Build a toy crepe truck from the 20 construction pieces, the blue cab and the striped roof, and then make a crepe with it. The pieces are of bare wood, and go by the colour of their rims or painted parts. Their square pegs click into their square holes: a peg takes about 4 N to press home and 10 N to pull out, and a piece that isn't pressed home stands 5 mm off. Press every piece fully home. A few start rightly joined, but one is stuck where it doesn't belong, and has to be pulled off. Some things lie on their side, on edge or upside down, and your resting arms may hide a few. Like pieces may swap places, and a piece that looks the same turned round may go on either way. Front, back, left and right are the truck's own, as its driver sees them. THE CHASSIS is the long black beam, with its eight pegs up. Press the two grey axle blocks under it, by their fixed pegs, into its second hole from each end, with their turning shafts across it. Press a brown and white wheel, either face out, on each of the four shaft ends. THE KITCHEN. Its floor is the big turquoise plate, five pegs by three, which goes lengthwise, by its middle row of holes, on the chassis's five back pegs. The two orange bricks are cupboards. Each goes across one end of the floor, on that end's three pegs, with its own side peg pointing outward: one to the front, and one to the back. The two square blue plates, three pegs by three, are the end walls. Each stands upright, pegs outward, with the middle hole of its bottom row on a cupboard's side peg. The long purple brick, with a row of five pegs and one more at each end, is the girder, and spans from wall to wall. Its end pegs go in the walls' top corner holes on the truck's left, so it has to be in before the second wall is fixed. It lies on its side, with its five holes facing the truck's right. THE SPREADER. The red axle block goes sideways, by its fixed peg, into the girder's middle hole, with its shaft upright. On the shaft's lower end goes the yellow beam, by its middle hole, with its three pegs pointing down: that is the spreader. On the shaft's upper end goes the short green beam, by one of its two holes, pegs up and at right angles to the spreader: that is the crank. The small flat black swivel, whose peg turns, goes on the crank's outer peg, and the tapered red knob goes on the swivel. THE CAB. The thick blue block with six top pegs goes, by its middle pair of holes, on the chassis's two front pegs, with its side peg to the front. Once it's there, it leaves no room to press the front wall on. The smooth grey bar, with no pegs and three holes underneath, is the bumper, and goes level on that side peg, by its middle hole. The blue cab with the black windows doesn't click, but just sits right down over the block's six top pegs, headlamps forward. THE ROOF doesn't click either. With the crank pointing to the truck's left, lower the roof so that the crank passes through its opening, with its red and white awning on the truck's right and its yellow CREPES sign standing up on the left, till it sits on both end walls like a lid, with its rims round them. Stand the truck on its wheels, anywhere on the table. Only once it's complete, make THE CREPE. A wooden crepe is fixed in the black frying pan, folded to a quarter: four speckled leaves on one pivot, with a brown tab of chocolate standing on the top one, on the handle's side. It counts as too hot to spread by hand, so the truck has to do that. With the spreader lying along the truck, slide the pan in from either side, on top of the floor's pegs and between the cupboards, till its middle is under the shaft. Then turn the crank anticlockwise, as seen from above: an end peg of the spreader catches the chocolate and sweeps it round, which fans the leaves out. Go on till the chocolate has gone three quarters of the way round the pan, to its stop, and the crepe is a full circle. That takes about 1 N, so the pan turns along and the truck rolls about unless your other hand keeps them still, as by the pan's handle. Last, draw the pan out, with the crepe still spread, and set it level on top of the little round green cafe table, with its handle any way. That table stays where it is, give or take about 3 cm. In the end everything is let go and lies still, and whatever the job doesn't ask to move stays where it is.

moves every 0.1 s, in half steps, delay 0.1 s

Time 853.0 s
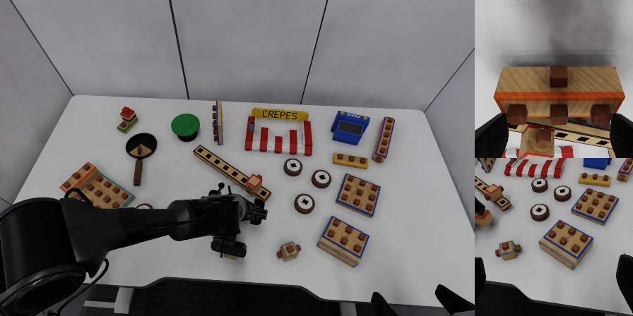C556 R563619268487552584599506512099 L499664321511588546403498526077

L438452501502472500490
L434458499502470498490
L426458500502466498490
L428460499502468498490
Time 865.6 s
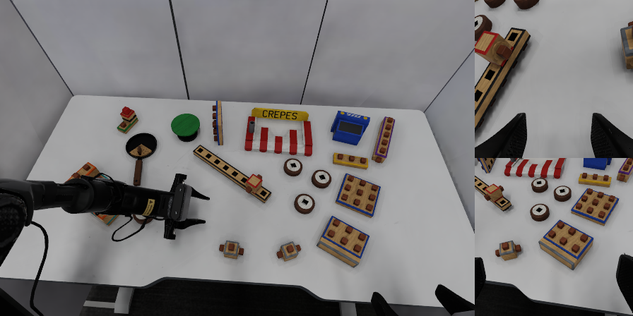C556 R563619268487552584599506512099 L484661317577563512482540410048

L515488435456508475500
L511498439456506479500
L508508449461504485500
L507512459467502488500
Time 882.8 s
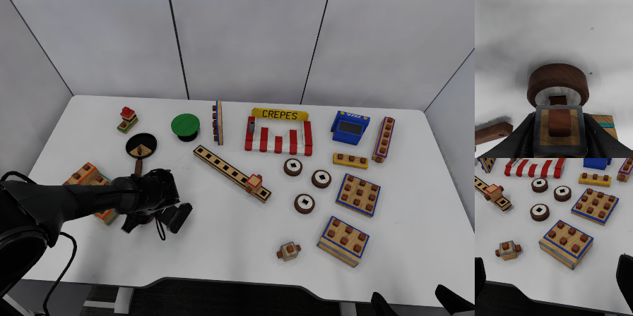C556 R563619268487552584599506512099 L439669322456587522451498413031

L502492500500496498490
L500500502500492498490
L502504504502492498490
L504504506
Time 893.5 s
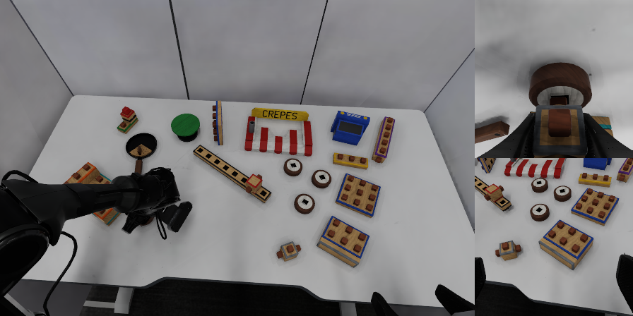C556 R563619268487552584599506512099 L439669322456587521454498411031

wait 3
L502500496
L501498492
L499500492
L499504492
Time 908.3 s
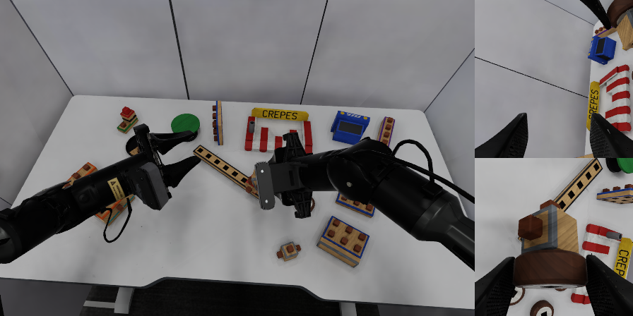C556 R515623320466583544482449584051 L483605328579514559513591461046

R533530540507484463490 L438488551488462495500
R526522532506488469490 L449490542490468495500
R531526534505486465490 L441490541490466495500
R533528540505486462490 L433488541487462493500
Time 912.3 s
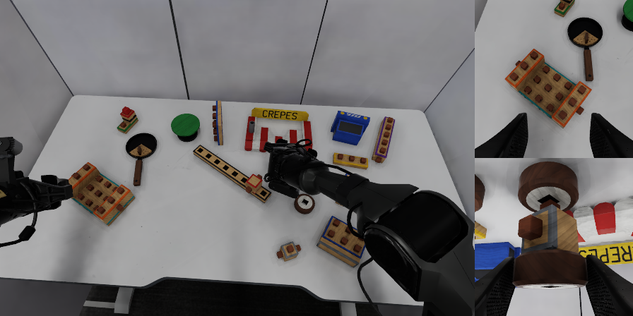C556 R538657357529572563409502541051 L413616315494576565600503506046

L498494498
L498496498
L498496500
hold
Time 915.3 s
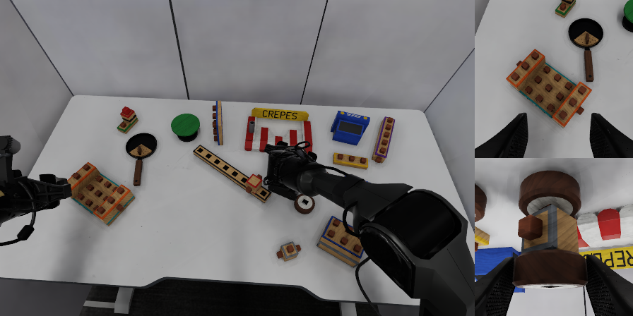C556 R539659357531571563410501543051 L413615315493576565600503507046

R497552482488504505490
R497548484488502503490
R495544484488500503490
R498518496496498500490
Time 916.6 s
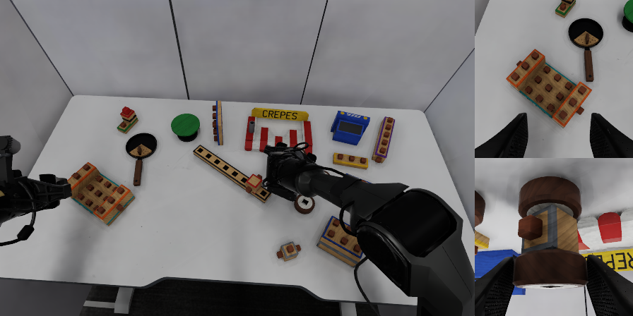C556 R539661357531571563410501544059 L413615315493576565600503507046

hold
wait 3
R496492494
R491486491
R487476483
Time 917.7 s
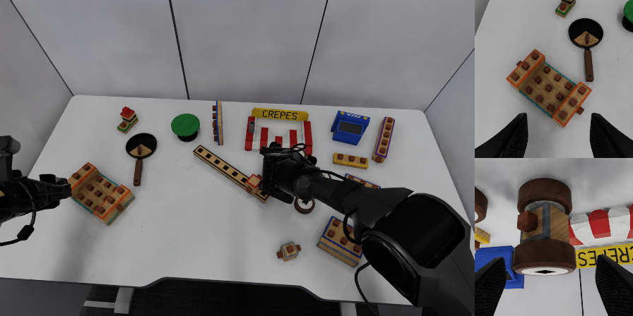C556 R535656353530571563410500543067 L413615315493576565600503507046

R469442456505516520500
R469470440500526524480
R471498428494532527480
R481510439494528521489
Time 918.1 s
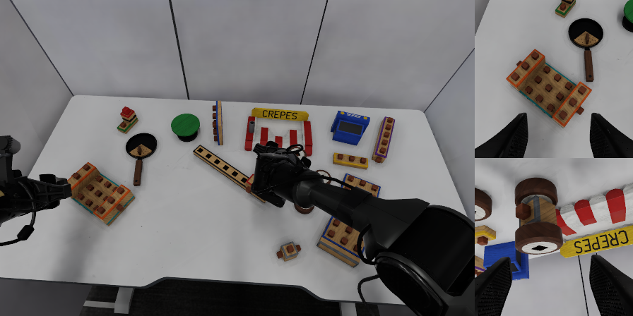C556 R529650346529573562414492550054 L413615315493576565600503507046

R485518435491528517500
R485522429489530517500
R489518435491528515500
R486518427489530515500
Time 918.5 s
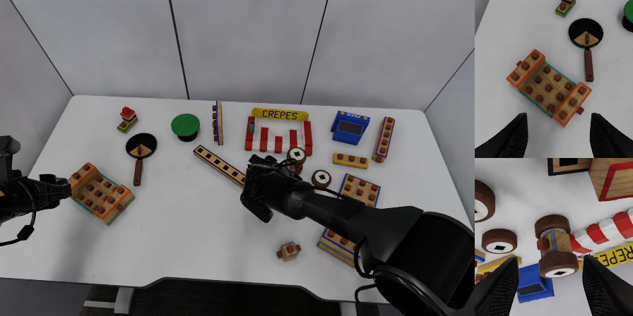C556 R526653336531578554423487563048 L413615315493576565600503507046

R488520423489532515500
R490518427489530513500
R490516423489532511500
R492516416489534509500
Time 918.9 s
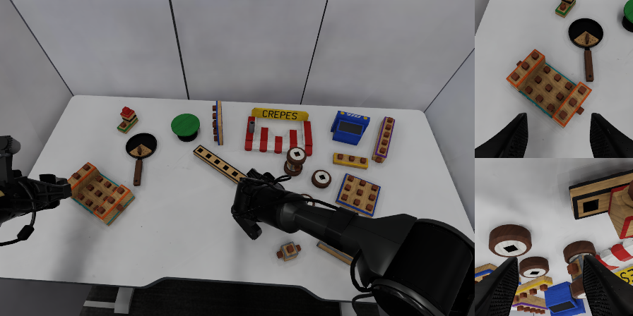C556 R523657325533583544435486574048 L413615315493576565600503507046

R494514420491532509500
R496514416488532507500
R498514418488532505500
R499510432490526503500
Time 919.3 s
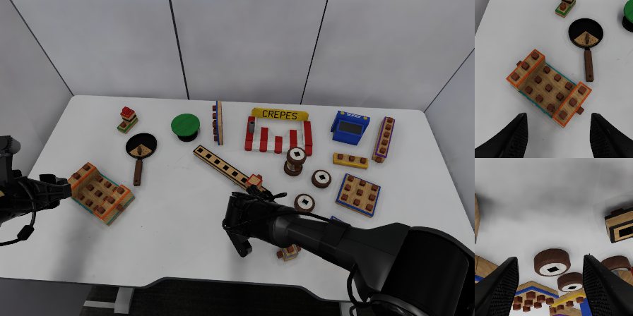C556 R521661312536587534448489585048 L413615315493576565600503507046

R503510440492522501500
R508512449492520499500
R511512455492516497500
R511512461492514495500
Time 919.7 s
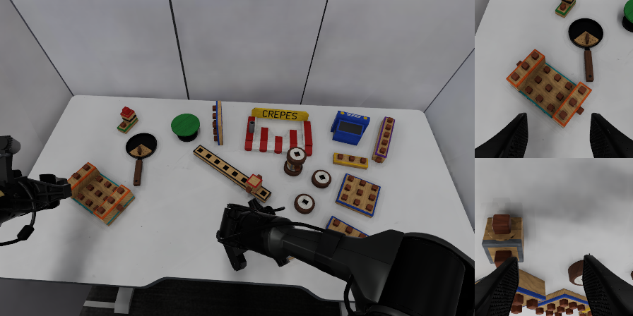C556 R521663303539588526458492590048 L413615315493576565600503507046

R512512467494510494500
R512514473494508494500
R512514477493506492500
R514514479493506492500
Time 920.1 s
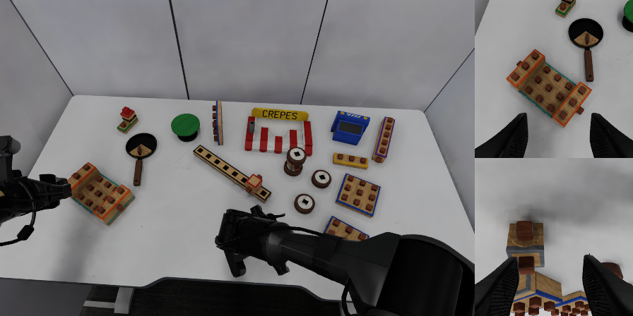C556 R522664299542588522462495592048 L413615315493576565600503507046

R514514479493506492500
R514514479493506492500
R513512481496506494500
R509508485496504496500
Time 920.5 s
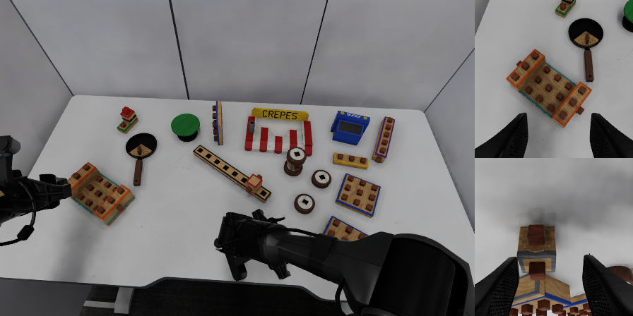C556 R524666297544588519463498593048 L413615315493576565600503507046

R507504489
R505502492
R505502492
R505502492
R506502494
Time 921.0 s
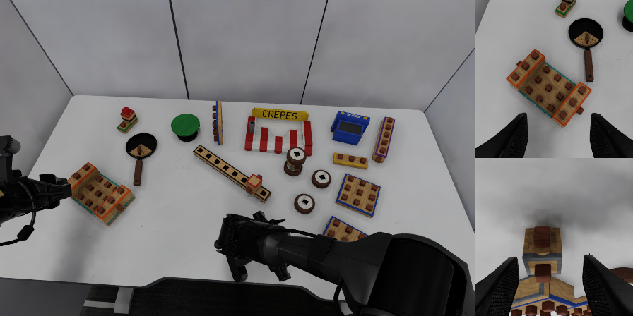C556 R524666296545587518464499593048 L413615315493576565600503507046

R504502496
hold
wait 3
R508512501
R514522505
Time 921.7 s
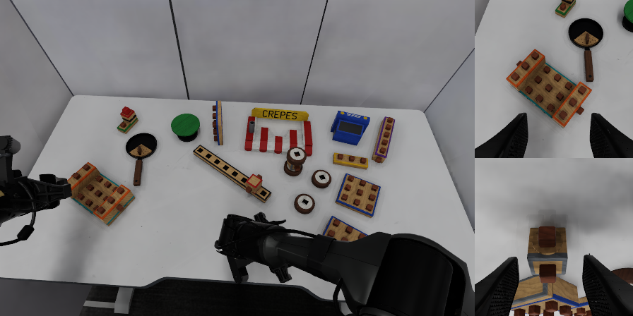C556 R525667296546587517465500594048 L413615315493576565600503507046

R517528507
R511526511
R507520516504498504500
R505518516504498504500
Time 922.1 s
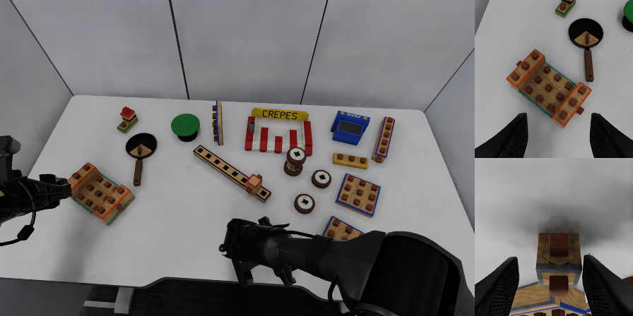C556 R528670295548587515465503594048 L413615315493576565600503507046

R505518516
R505518516
R505518516
R503516514
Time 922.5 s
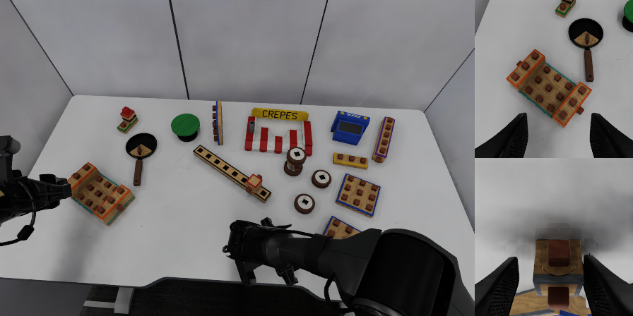C556 R529673295547587516465502594048 L413615315493576565600503507046

R499510512504498504460
R497506512504498504460
R497502512504498504467
R497504510502498502469
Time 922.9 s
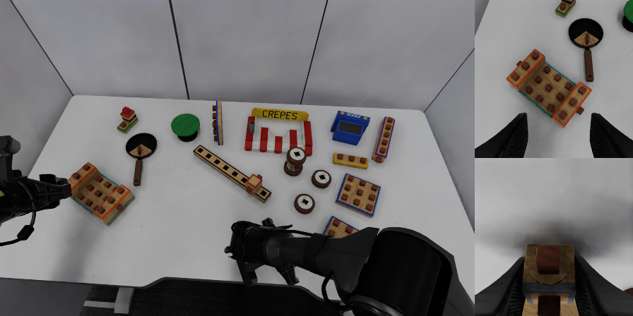C556 R530674296547587516465502594031 L413615315493576565600503507046

R497504510502498502469
R497502510502498502469
R497502508
R496502506
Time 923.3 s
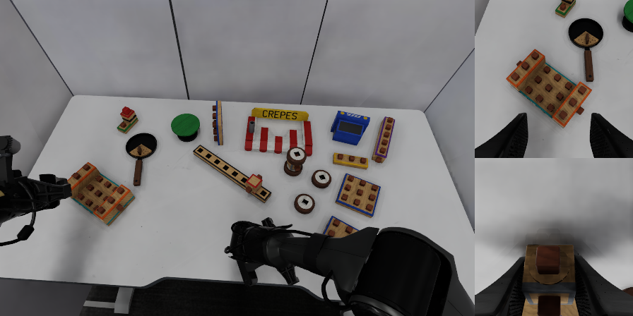C556 R530674296547586517464501593031 L413615315493576565600503507046

R498502504
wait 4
R498492504502502502490
R498480504
R500468506502504506490
R501458508505506508490
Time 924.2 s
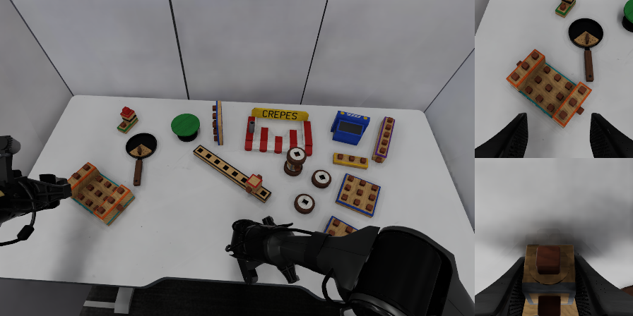C556 R530674297547587517465501594031 L413615315493576565600503507046

R501456512507508514490
R503462514507512517490
R507472517510516523490
R511480519512522527490
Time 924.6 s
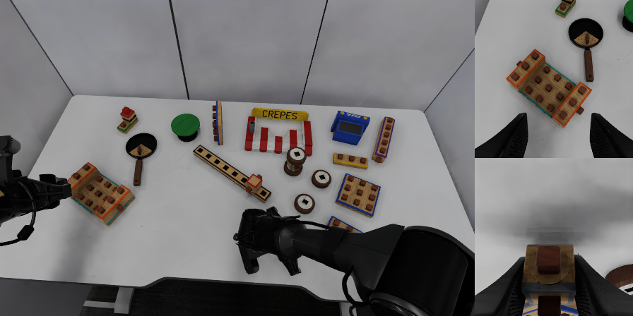C556 R531670301541589519470494595031 L413615315493576565600503507046

R516482521514526531490
R516480525517528535490
R516478529517530537490
R514478529519530539490
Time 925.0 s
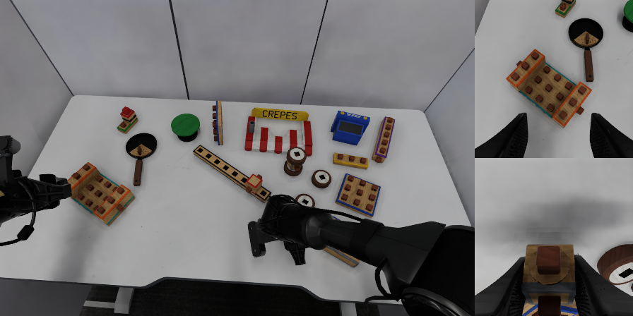C556 R533668307529593522485481597031 L413615315493576565600503507046

R512480529519530539490
R510484527517530539490
R506484532517530541490
R508484531517530541490
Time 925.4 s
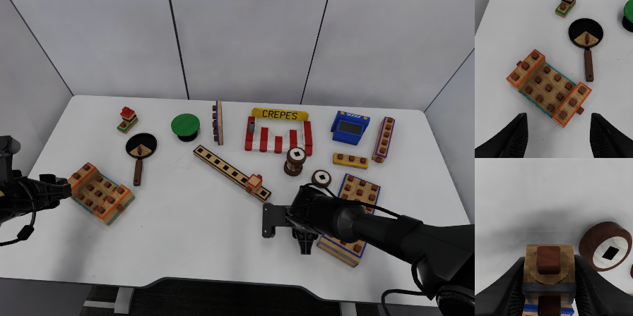C556 R537667313514595528506471595031 L413615315493576565600503507046

R511480533519530539490
R511476533521530539490
R513474535521530537490
R515472537523530534490
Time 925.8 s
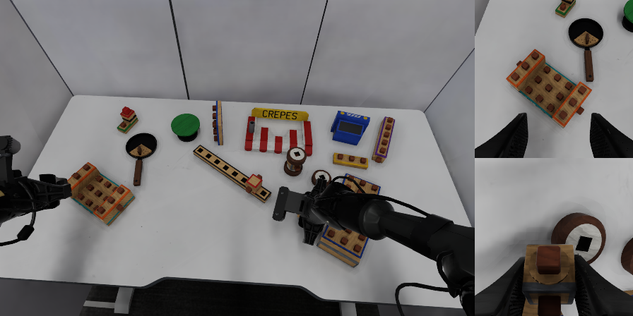C556 R540665320501593537528465589031 L413615315493576565600503507046

R515474541523530534490
R515476543523530534490
R515476543525530534490
R513476543525530534490
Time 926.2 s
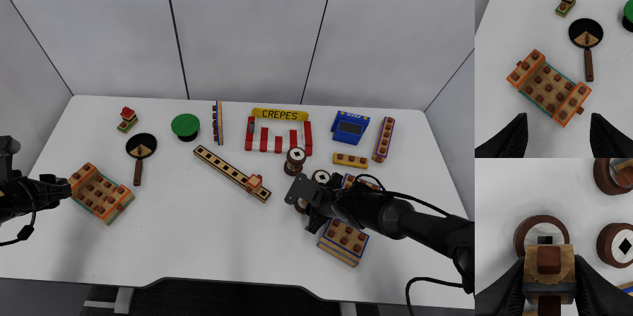C556 R544663327492587548549462578031 L413615315493576565600503507046

R513476539523528536490
R511476537521526537490
R509478533519524539490
R506482530517524541490
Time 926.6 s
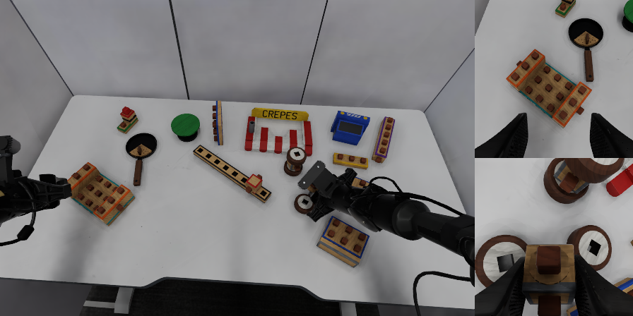C556 R547660335484578560568464564031 L413615315493576565600503507046

R502484532517526543490
R499484534515526543490
R501484538517528543490
R505482540517530541490
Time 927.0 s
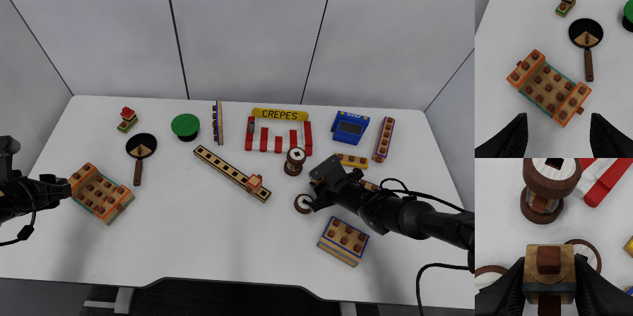C556 R549659340477568569582476551031 L413615315493576565600503507046

R513482539519530537490
R519480539519528533490
R520484533516526529490
R520488527514522523490
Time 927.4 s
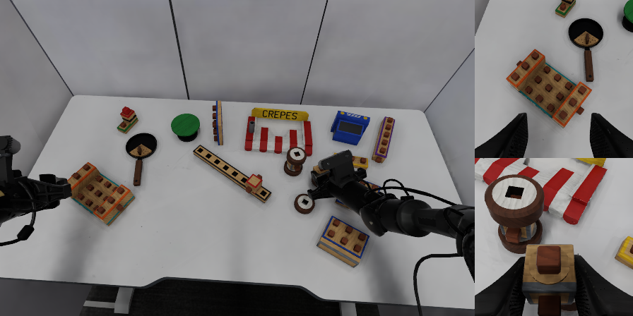C556 R551657347476557579593489536031 L413615315493576565600503507046

R515498519511518517490
R513504513509512511490
R509506507507510508490
R506504506504506506490
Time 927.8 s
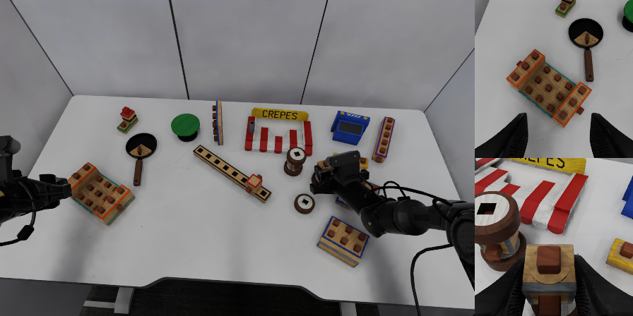C556 R554658350478550584596496527031 L413615315493576565600503507046

R502504504504506504490
R502506502504504504490
R502508502
R500506500
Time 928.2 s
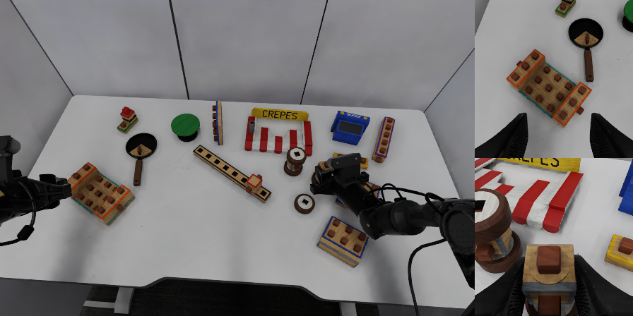C556 R555660351479548585597498525031 L413615315493576565600503507046

hold
R498496500
R498494500
R498494500
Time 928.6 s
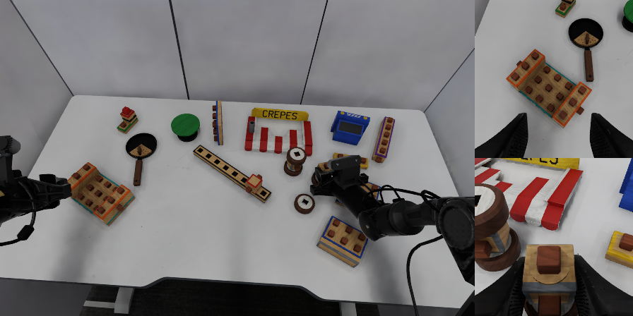C556 R555661351479548585597499525031 L413615315493576565600503507046

R498494498
R496494498
R496494500
R498494502
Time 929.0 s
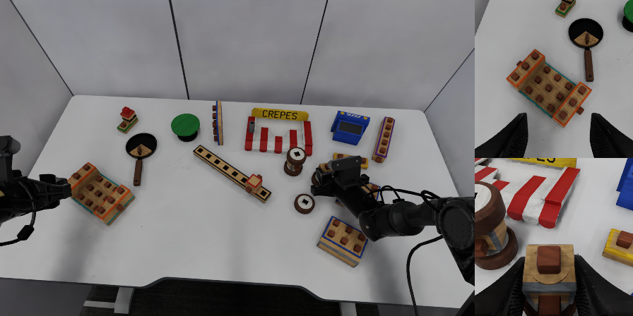C556 R556662351480548585597498524031 L413615315493576565600503507046

R498494502
R498494502
R498494500
hold
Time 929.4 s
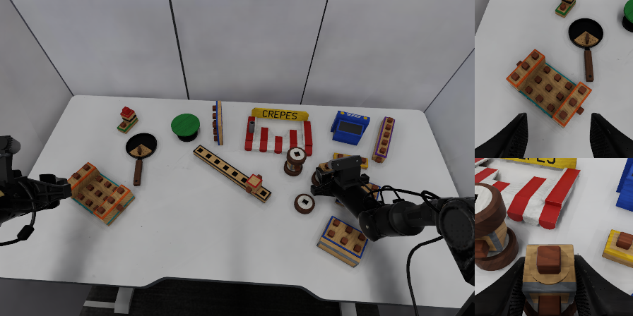C556 R556661351480548585597498524031 L413615315493576565600503507046

hold
hold
hold
R498504498494494498490
R496508496490486495490
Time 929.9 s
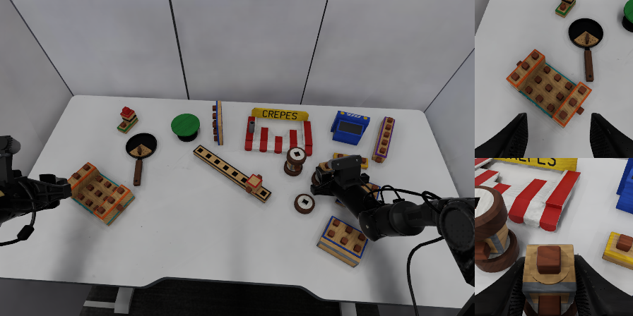C556 R556661351480548586597498524031 L413615315493576565600503507046

R498508498490486497490
R502506500492492499490
R506504502
R506502504
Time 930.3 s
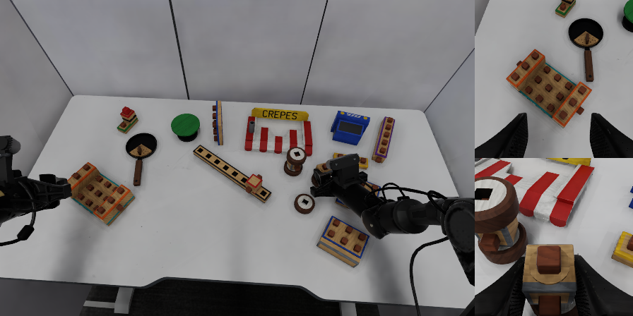C556 R554661350475551582595497531031 L413615315493576565600503507046

R506502504
R506502504
R506502502
R504500502
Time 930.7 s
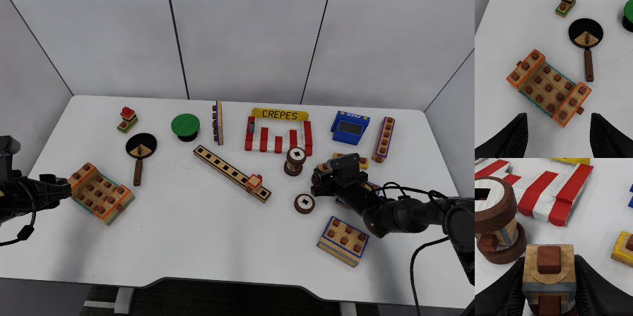C556 R554662350475552582595498531031 L413615315493576565600503507046

hold
hold
hold
hold
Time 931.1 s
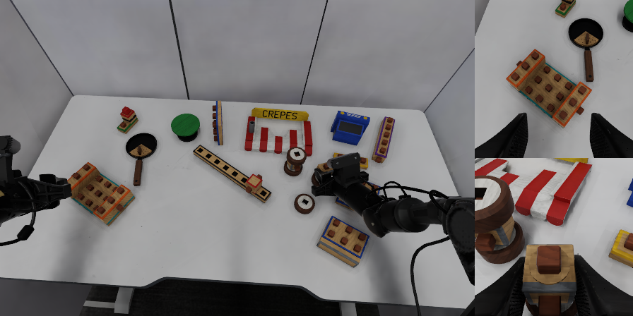C556 R555662350475552582595498530031 L413615315493576565600503507046

R502502500
R502506502
R502506502
R502506502
R500510500
R500514500
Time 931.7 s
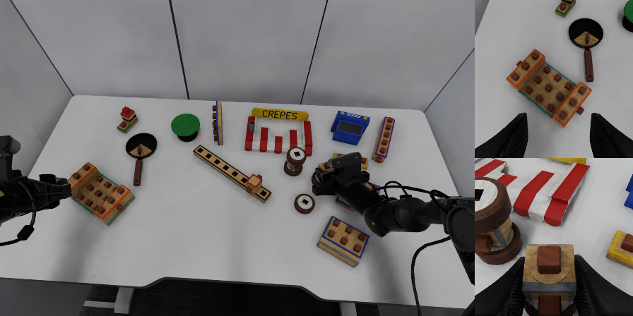C556 R555661351476552582595498530031 L413615315493576565600503507046

R498512500
R498510500
R498506500
R498506500
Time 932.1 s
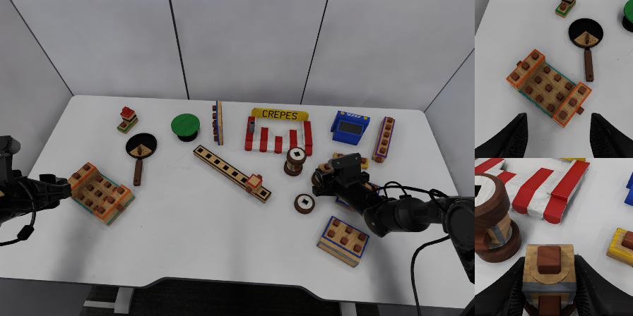C556 R556662351476552582595498530031 L413615315493576565600503507046

R498506500
R498506500
hold
hold
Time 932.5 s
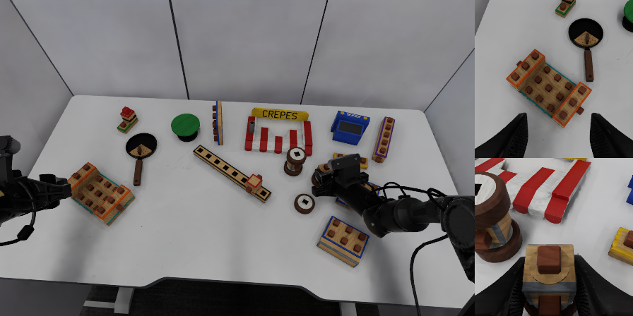C556 R555663351475552582595498530031 L413615315493576565600503507046

hold
hold
R496504500502504498490
R494508498502506498490
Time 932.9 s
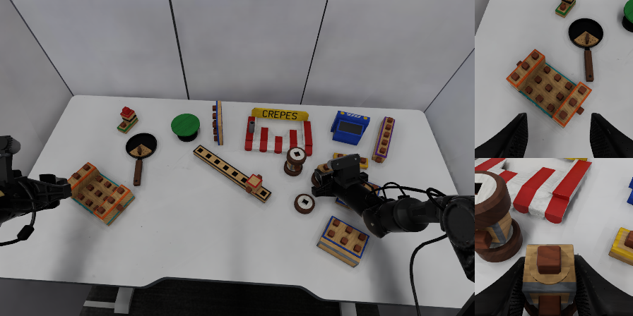C556 R555663351475552582595498530031 L413615315493576565600503507046

R497530490494506496490
R499550480486502497490
R502560472480502496490
R503570466473500494490
